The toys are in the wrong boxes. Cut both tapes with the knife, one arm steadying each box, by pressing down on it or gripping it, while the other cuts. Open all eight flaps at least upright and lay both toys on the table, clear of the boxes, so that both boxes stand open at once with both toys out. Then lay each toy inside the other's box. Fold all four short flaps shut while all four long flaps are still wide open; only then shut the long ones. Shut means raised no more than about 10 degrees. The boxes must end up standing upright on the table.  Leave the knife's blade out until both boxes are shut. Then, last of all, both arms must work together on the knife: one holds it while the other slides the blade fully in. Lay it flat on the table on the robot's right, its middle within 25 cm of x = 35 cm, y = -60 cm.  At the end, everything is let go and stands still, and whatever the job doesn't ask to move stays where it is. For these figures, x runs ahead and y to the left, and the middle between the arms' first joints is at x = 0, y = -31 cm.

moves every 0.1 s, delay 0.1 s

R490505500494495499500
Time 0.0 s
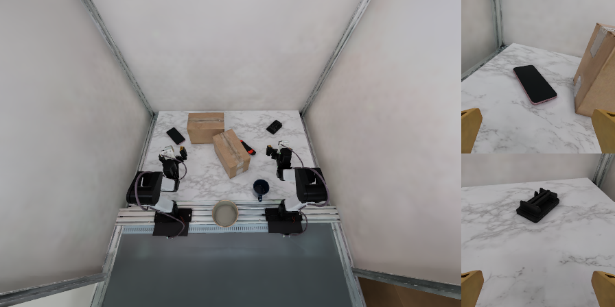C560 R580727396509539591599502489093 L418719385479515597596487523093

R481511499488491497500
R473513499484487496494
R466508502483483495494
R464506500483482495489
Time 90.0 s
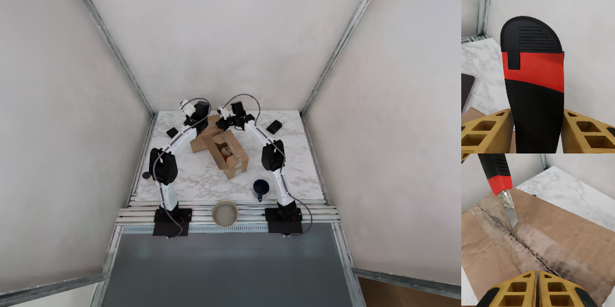C560 R480706423418551525543527586001 L447684431456537582568455557037

R499516493494500497500
R499516493494500497500
R499516493494500497500
R499516492494499497500
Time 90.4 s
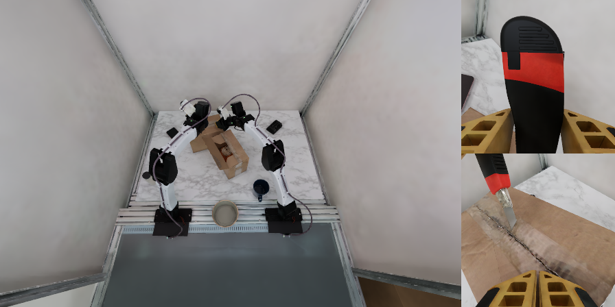C560 R480706423418551526544527586001 L447684431456536582568454557037

R499516492494499497500
R499516492494499497500
R499515492494499497500
R499516492494499497500
R499516492494499497500 L500503499
R500516492494499497500 L500505498
R499516492494499497500 L500506499
R499516493494499497500 L501505500
R499516493494499497500 L501503501
R499516492494499497500 L501503501
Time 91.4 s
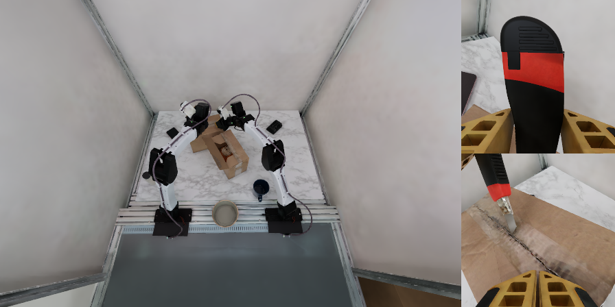C560 R480706423418551526544527586001 L447686431455537581568455558037

R499516492494499497500 L502504500
R500516493494499497500 L502504499
R499516493494499497500 L502505499
R499516493494499497500 L503506499
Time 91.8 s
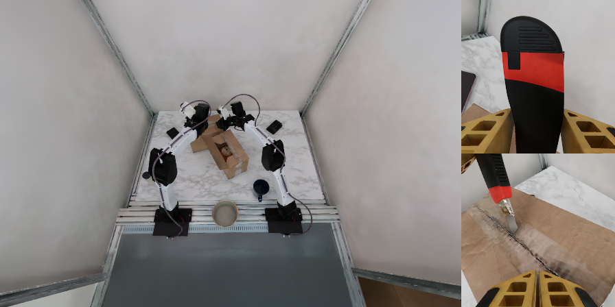C560 R480706423418551526544527586001 L447687430456537582568454557037

R499516493494499497500 L503505500
R499516493494499497500 L502504500
R500516493494499497500 L502504500
R500516493494499497500 L502504500
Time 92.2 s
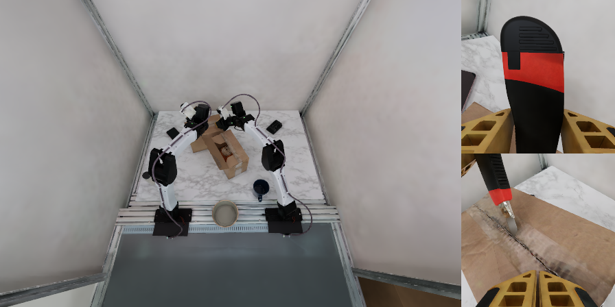C560 R480706423418551526544527586001 L447687430456536582568454557037

R499516492494499497500 L502504501
R500515493494499497500 L502503501
R500515493494499497500 L501503501
R500515493494499497500 L501503501
R500515493494499497500 L501503501
R500515493494499497500 L501503501
R500515493494499497500 L501503501
R500515493494499497500 L501503501
R500515493494499497500 L501503501
R500515493494499497500 L501503501
R500515493494499497500 L500503501
R500515493494499497500 L500503501
R500515493494499497500 L500503501
R500515493494499497500 L498503499
R500515493494499497500 L496504498
R500515493494499497500 L494505497
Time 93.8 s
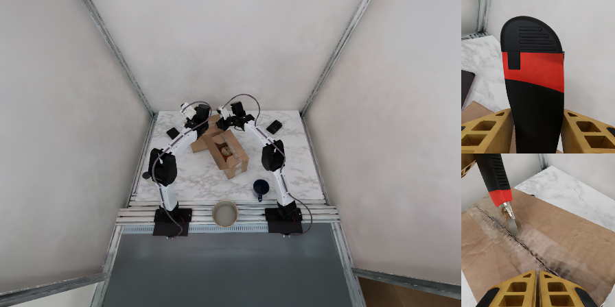C560 R480706423418551526544527586001 L447687430456536582568454557037

R500515493494499497500 L492506495
R500515493494499497500 L490506494
R500515493494499497500 L489507493
R500515493494499497500 L488508492496501502490
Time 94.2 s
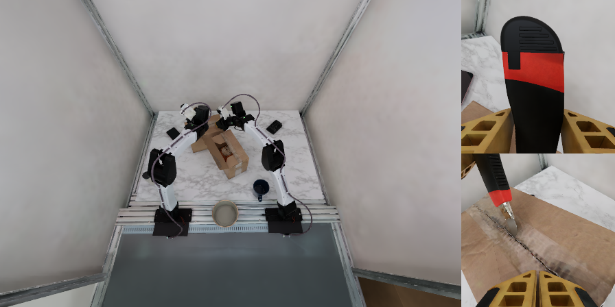C560 R480706423418551526544527586001 L447687429456534583567451556037

R500515493494499497500 L485508491496501502490
R500515493494499497500 L483509490495501502490
R500515493494499497500 L481510490494501503490
R500515493494499497500 L483510492493501503490
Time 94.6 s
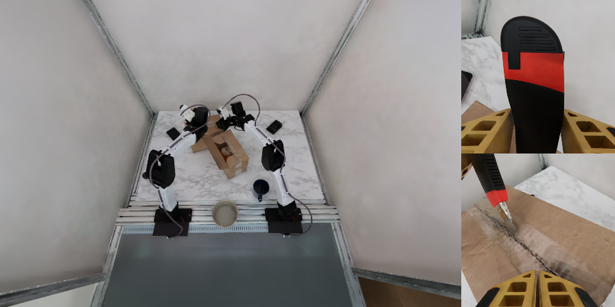C560 R480706423418551526544527586001 L446687428456532584566448554037

R500515493494499497500 L486509494492501504490
R505503496493499497500 L489510495492502504490
R509491498492499496500 L490510495492502504490
R522486500492499496500 L490509495492502504490
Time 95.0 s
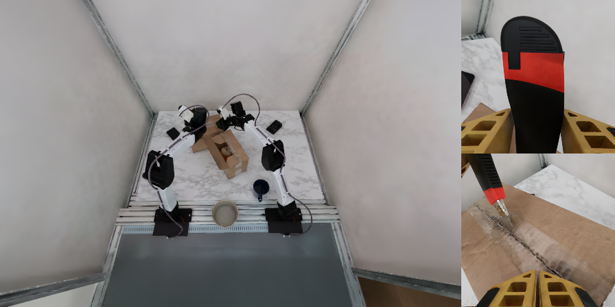C560 R480706423419553525545528585001 L445687427456532584566448554037

R535481503496499498500 L490509495492502504490
R539478505 L491509495492502504490
R545470511503499502500 L492507494493501504490
R553462516505500502500 L495505493494501503490
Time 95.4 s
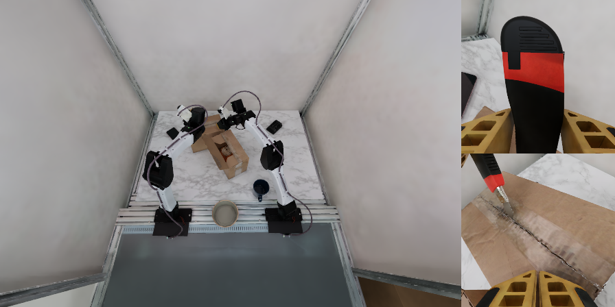C560 R484706420421558518544535583001 L443687427456533584567449555037

R552458518508501503500 L497503493495501503490
R536459516511499505500 L498500494496501502490
R516462511512497506500 L497497493496501502490
R504459508514495508500 L496493492497501501490
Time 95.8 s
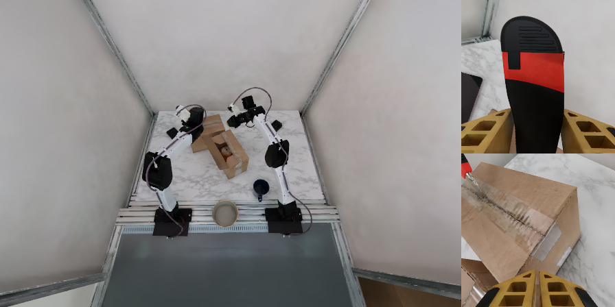C560 R499706424425564518551538577001 L441687426456535583567452556037

R498457508515495508500 L494489490
R498457509516495509500 L493480489
R498457509516495509500 L492471488504500497490
R498459510515496508500 L491466488506500497490
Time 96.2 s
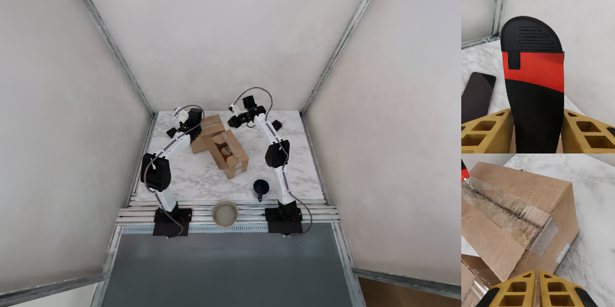C560 R499705423424563517549538578001 L438689423455540580569460560037

R498462509514497507500 L491466488507500496490
R498468508511498505500 L495473492507501496490
R501481505507500503500 L497476493507501496490
R503489503504501501500 L499477494506501496490
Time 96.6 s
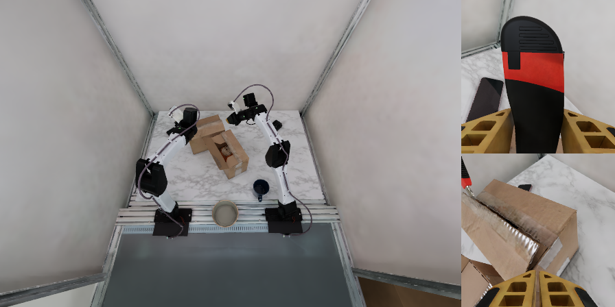C560 R497697424420557519544533584001 L434684418454539580569460560037

R504497502 L499476494506501496490
R504503501 L500477496507500496490
R503508500497501499500 L502477496507500496490
R502508500497501499500 L505478496507500496490
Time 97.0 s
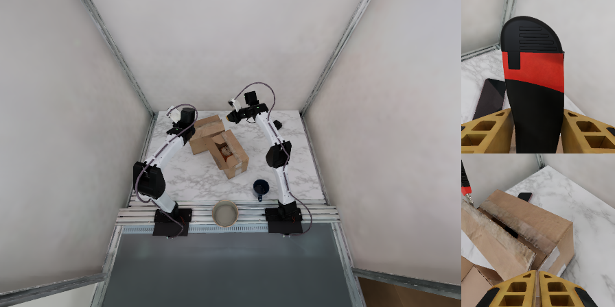C560 R497694425419554522543530585001 L432682416455540580570460560037

R501507499 L505477496507500496490
R501506499 L506476495507500496490
R501504500 L507475494507500496490
L508477496508500496490
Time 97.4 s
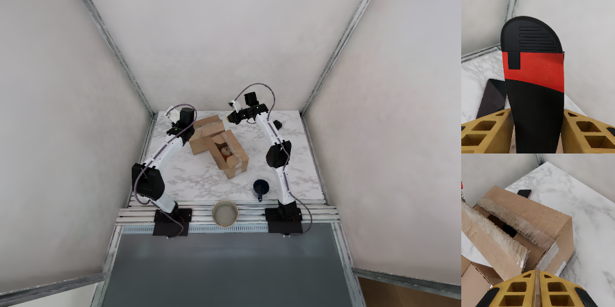C560 R498696425419555521544531584001 L432681414455540579570461560037

L507478498508500496490
L507479500508499496490
L507480500508499496490
L507480501508500496490
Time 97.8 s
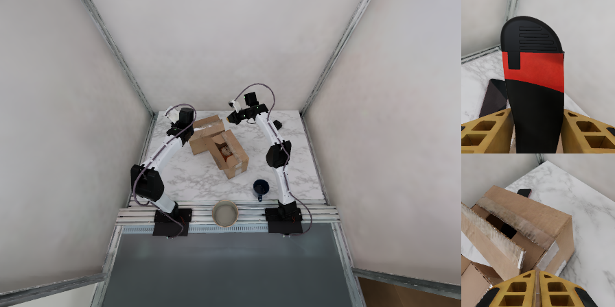C560 R498696425420556521544531584001 L431680414455541579570461560037

L507480501508500496490
L507481501508499496490
L506483501508499496490
R500502500 L503485502507499497490
R500503499 L500487503506499498490
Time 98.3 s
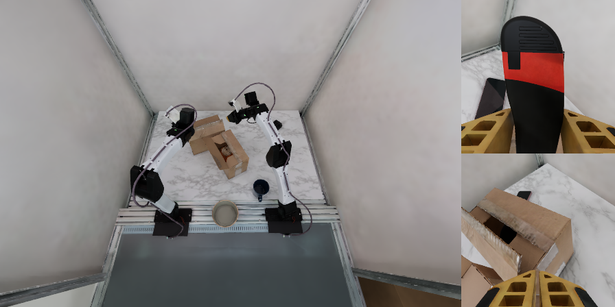C560 R498695425419555522543530585001 L433678413456540581570459559037

R500504499 L499489503505499498490
R500504499 L499491503504499499490
R500504499 L499493502
R500504499 L500495502
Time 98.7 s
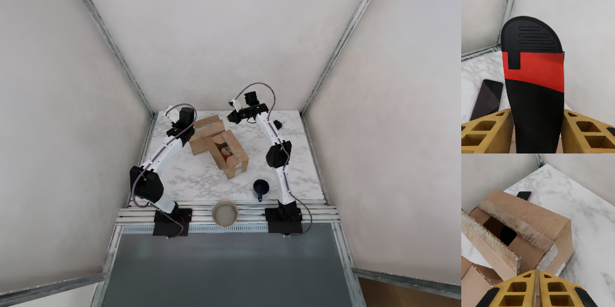C560 R498694425419555522544531585001 L433676413456537582569455558037

R500504499 L500497501
R500504499
R500504499
R500504499
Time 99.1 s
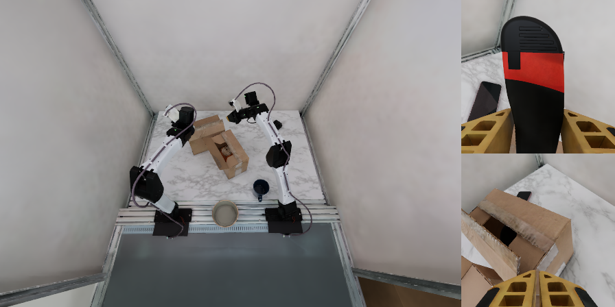C560 R498694425419555522544531585001 L433675414455536582568454557037

R499502495503495503530
R497500491506489507530
R497493488511484512540
R496476488519481517540
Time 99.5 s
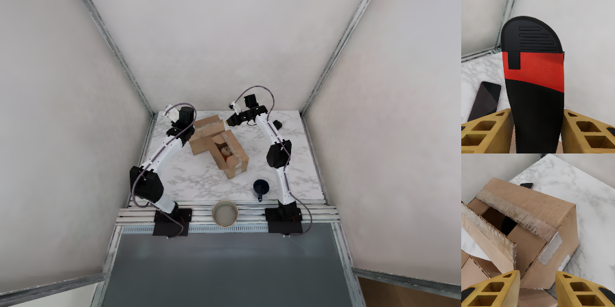C560 R498701423419556516541535584035 L433675414455536582568454557037

R498470486523481518535
R499469485524482518516
R490476488520485515500
R483484491514489511500
